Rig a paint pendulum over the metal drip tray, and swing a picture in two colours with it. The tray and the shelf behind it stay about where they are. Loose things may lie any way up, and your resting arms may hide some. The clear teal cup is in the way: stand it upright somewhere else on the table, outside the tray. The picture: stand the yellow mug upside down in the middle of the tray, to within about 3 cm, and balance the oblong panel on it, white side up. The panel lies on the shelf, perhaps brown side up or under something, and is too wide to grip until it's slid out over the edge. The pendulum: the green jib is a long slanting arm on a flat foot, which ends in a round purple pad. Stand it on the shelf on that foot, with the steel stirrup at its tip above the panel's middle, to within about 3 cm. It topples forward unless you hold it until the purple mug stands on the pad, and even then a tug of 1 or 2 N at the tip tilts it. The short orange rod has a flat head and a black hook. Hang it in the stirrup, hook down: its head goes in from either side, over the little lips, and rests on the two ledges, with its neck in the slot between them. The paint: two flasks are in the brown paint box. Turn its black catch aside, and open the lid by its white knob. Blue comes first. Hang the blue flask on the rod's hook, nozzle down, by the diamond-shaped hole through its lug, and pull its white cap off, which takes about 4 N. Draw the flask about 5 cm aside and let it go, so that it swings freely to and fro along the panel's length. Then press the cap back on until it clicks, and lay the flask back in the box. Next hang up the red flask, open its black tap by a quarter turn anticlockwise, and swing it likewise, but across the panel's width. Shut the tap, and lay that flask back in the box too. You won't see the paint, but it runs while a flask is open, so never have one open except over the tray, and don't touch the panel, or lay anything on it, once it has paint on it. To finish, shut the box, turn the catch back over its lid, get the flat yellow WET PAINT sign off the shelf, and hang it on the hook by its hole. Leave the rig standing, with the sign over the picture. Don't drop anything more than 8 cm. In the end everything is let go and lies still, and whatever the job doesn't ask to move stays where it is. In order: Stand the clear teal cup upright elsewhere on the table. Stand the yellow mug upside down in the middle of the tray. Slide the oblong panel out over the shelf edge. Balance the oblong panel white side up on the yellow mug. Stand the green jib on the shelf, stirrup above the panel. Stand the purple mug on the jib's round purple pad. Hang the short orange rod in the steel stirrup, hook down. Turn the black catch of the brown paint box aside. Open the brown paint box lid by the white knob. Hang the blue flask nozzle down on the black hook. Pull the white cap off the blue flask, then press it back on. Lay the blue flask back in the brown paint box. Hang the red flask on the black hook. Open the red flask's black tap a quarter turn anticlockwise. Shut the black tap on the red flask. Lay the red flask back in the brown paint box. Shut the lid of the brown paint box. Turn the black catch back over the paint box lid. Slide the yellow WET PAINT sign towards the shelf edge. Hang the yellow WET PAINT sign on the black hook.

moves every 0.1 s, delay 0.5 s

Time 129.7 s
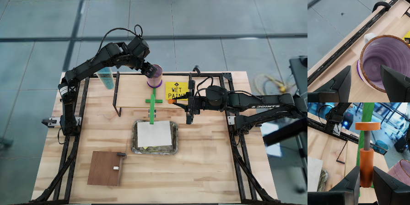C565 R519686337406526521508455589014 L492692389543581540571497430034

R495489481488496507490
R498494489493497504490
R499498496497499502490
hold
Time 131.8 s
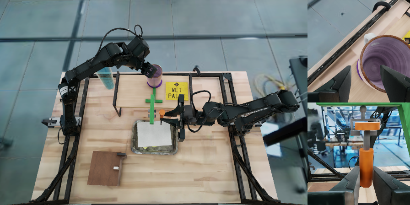C565 R506676315400499506506499600014 L492692389543581540571497430034

R494499500
R494500500
R495500500
R495499500
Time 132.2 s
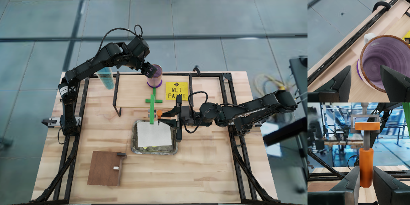C565 R504677315400500506506499600014 L492692389543581540571497430034

R496499500
R496500500
R496500500
R496499501
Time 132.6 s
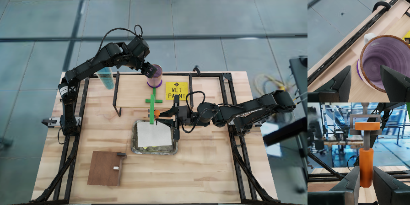C565 R502677315400500507507499600014 L492692389543581540571497430034

R496499500
R497500500
R497500500
R497499500
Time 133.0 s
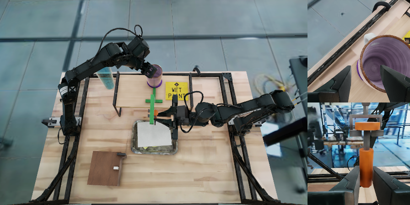C565 R500677316400500507507499600014 L492692389543581540571497430034

R496499500
R496500500
R497500500
hold
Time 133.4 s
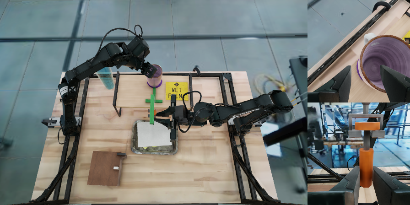C565 R498677316400500507507499600014 L492692389543581540571497430034

hold
hold
hold
hold
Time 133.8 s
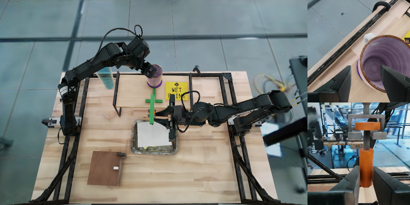C565 R497676316400500507507499600014 L492692389543581540571497430034

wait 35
R500501500
R501502499
R501502499499500499490
R501502499499501498490
hold
hold
R501500500500500500523
R501500500500500500523
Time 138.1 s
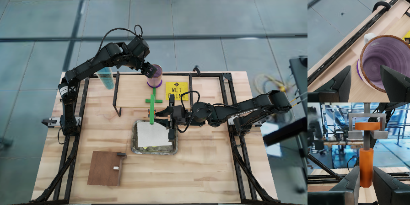C565 R497677316400500506506499600014 L492692389543581540571497430034

R500500500500500500520
hold
hold
hold
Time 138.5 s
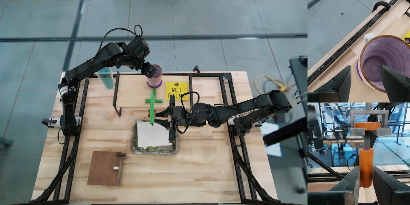C565 R497677315400501507507499600015 L492692389543581540571497430034

hold
R504501500
R508501500
R510501499
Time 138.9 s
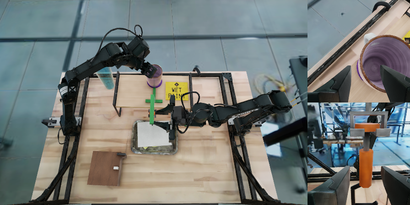C565 R497677315400501507507499600035 L492692389543581540571497430034

R509500499
R508501499
R507501499
R505501500
R505501500
R505500500
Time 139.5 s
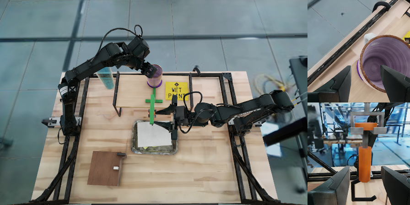C565 R500677315400501507507499600036 L492692389543581540571497430034

R505501500
R504501500
R504501499
R505500500
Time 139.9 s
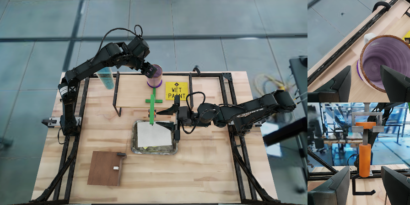C565 R503677315400501507507499600036 L492692389543581540571497430034

R505501500
R504501500
R504501499
R504501500
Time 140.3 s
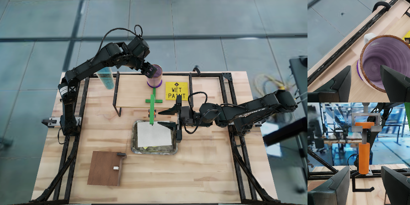C565 R504677315400501507507499600036 L492692389543581540571497430034

R504501500
R504501500
R503501500
hold
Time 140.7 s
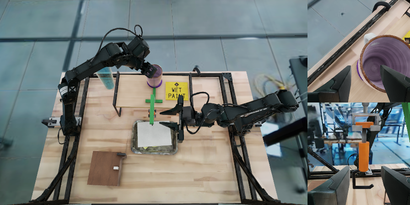C565 R506677315400501507507499600036 L492692389543581540571497430034

hold
hold
hold
hold
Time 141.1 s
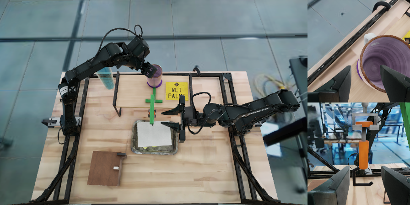C565 R507677315400501507507499600036 L492692389543581540571497430034

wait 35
L498501485499503502500
L489500450498510506500
L475500412497518511500
L460502396498523513500
L452505410499521513500
L463505444500514508500
L482503477500506504500
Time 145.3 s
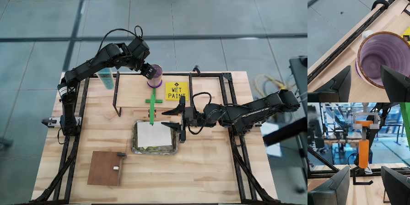C565 R508677315400501507507499600036 L492692384542582538569498428034

L495501496
hold
hold
hold
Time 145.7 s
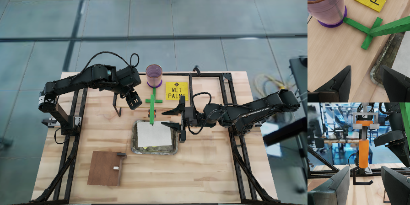C565 R508677315400501507507499600036 L477692348537589525547505412034

hold
L503506492499502501500
L507521470496508505500
L508543442493515511500
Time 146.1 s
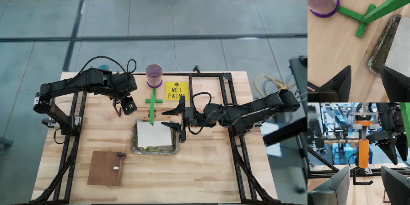C565 R508677315400501507507499600036 L474693345536590524544506410034

L501559420492520515500
L489567409493522518500
L475567410494522520500
L464561421496520519500
L463548441498515515500
L473531465500509510500
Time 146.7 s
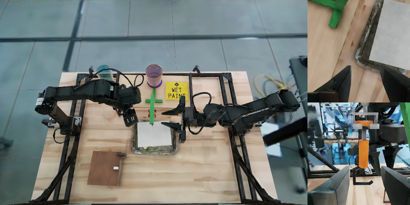C565 R508677315400501507507499600036 L476704330530594514530505405034

L489512487500504504500
L498502498
hold
hold
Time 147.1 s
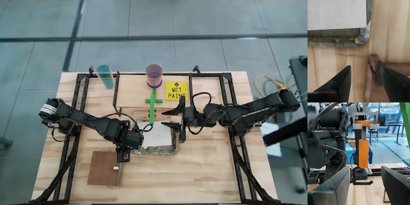C565 R508677315400501507507499600036 L465729296507600501501501400034

hold
L500506500
L500511500
L500513500
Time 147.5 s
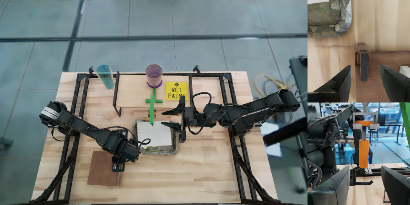C565 R508677315400501507507499600036 L461734290501600501495501400034

L500508500
L499508500
L500508500
L500509500
L500508500
L500507500
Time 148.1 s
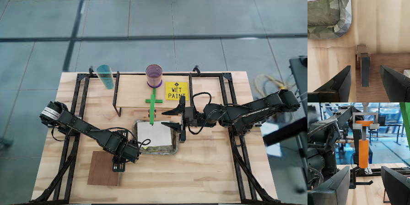C565 R508677315400501507507499600036 L461737290501600501495501400034

L499504500500500501465
L500501500500500500465
L500501500500500500478
L500501500500500500491
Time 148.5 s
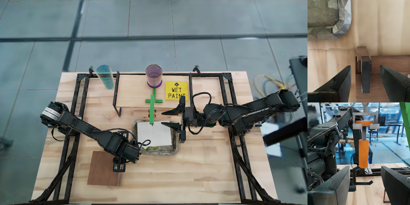C565 R508677315400501507507499600036 L461740290501600501495501400034

L500500500500500500491
L500500500500500500491
L500500500500477500491
L500500500499455500491
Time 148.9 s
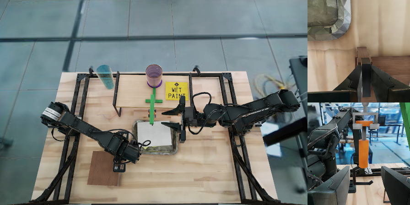C565 R508677315400501507507499600036 L460742290501600501495501400010

L500501500499443500491
L500501501499444501491
L500500501498444500491
L500500500498443500491
L499501500499444500491
L500500500499443500491
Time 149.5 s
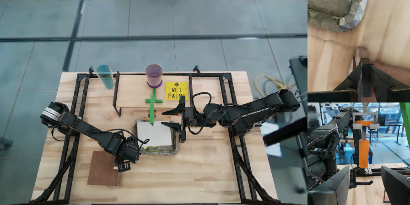C565 R508677315400501507507499600036 L460742290501600501534501406010

L500501501499465500491
L500500500500489500491
hold
hold
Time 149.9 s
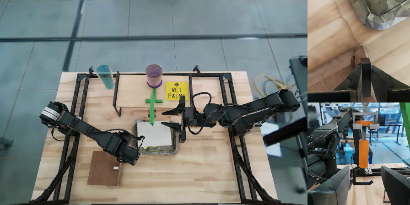C565 R508677315400501507507499600036 L460742290501600501590500457010

L500500500500500500527
L500500500500500500527
L500500500500500500521
hold
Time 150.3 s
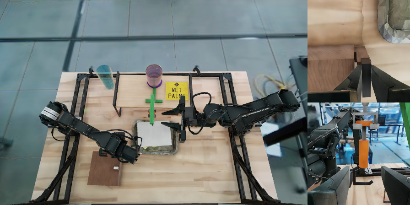C565 R508677315400501507507499600036 L460742290501600501600499495010

hold
hold
hold
L500494500
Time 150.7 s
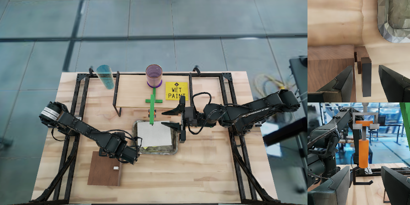C565 R508677315400501507507499600036 L460742290501600501600499495033

L500488500
L500491500
L500491501
L500488501
L501490500
L500496500
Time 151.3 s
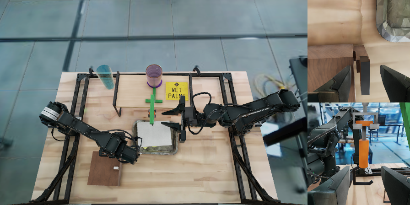C565 R508677315400501507507499600036 L461740290501600501600499495034

hold
hold
hold
hold
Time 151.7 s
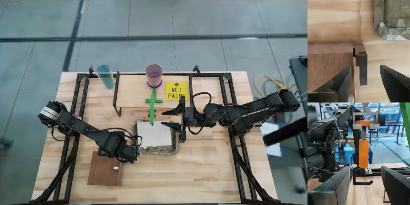C565 R508677315400501507507499600036 L460736290501600501600499495034

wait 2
L500500499500504500500
L499499496500510500500
L498498494500515500500
L497498492500519500500
L497498491500522500500
L496499490501525500500
L495499489501528500500
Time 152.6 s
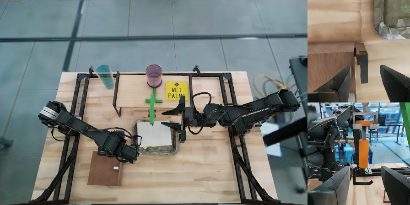C565 R508677315400501507507499600036 L460736290501600501600499492034

L495498488501530500500
L495497488501531500500
L495497488501532500500
L495497488500532500500
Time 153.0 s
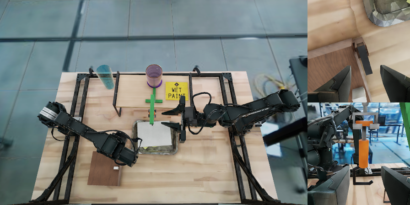C565 R508677315400501507507499600036 L459735287501600501594499465034

L494498489500531500500
L494498489501530500500
L494498489501529500500
L494498490501527500500
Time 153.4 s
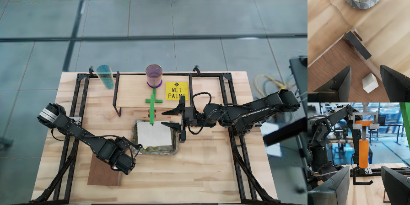C565 R508677315400501507507499600036 L457734282501600501572500430034

L495499492500524500500
L496499493500521500500
L496499494500517501500
L497499495500513500500
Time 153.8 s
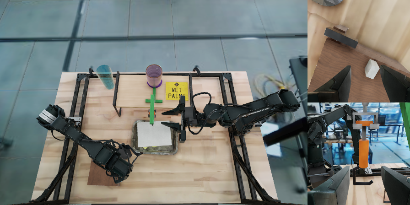C565 R508677315400501507507499600036 L455733278502600501536501407034

L498499498500507500500
hold
hold
hold
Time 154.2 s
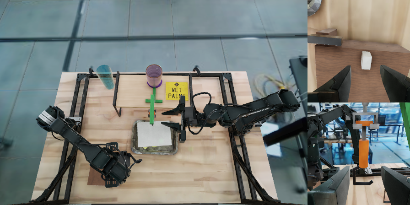C565 R508677315400501507507499600036 L453733275502600501505501400034

hold
hold
L501506500
L502512500
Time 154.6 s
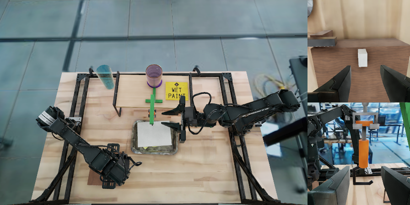C565 R508677315400501507507499600036 L452732274501600501496501400034

L501516501
L500510501
L500510500
L500512500
L500516500
L500510500
L500504500501500500473
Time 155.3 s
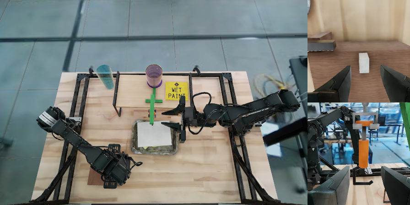C565 R508677315400501507507499600036 L453736274501600501496501400034

L499500500501500500473
L499501500500500500483
hold
hold
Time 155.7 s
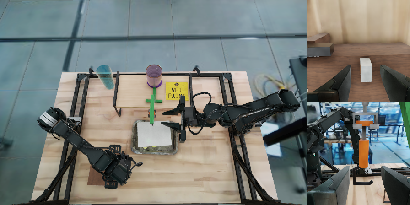C565 R508677315400501507507499600036 L453741274501600501496501400034

hold
L497495501500500498505
L495490501500499496500
L493487500500499495500
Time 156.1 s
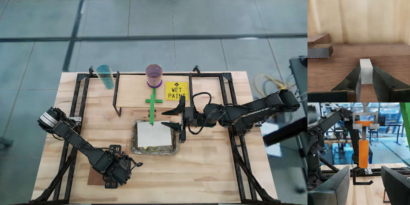C565 R508677315400501507507499600036 L453741274502600501496501400012

L494488500500500496500
L494488500500500495500
L492488500500500495500
L492487501500500494500
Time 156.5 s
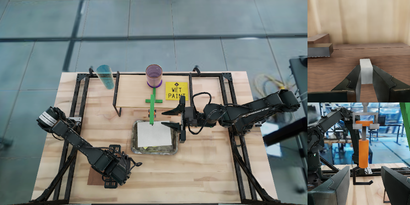C565 R508677315400501507507499600036 L452740274503600501496501400012

L493489500499500495500
L492490500499500495500
L490490501500500495500
L489489501500500495500
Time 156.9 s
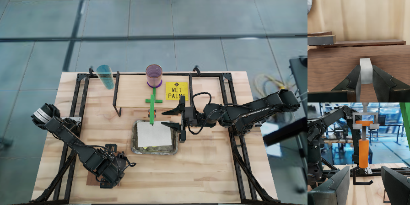C565 R508677315400501507507499600036 L450735274510599501497501400012

L491490500500500495500
L491491500500500495500
L489491501500500495500
L488490501499500495500
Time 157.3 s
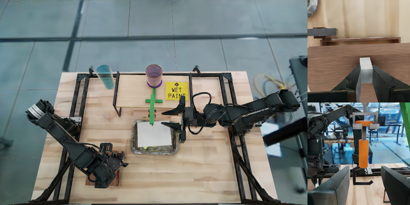C565 R508677315400501507507499600036 L447731274517598500497501400012

L490492500499500495500
L490493500500500495500
L488493501500500495500
L486492501500500495500
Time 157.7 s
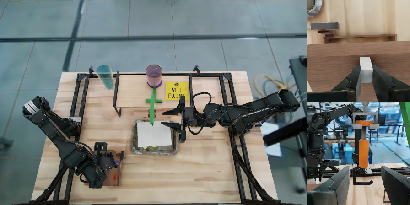C565 R508677315400501507507499600036 L443727274525597500497501400012

L489494501500500496500
L489495501500500495500
L487495501500501495500
L486495501499500495500
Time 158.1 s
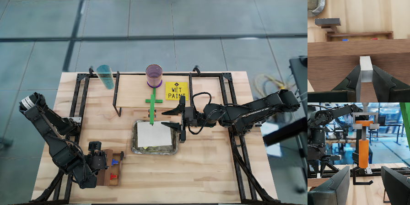C565 R508677315400501507507499600036 L439724274531595500497501400012

L488496500499500495500
L487497501500500495500
L486497501500500495500
L485497501500500495500
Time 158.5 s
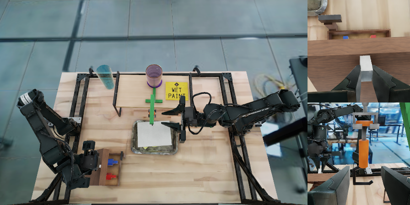C565 R508677315400501507507499600036 L434721274538593499497501400012

L488498501500500496500
L487499501500500496500
L486500501500500495500
L484500500499500495500
